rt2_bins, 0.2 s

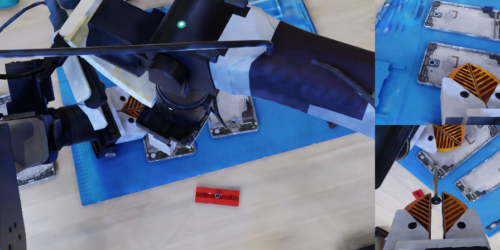R 246 18 125, 4 5 -100, 72 -70 0, 15. L 327 47 17, 15 -87 -48, -99 -15 -3, 0. Camera 28 71 771, 32 -9 -94, -27 -96 0

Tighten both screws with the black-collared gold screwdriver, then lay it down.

0 126 131 128 132 133 66 225 128 128 128 128 128 128 255
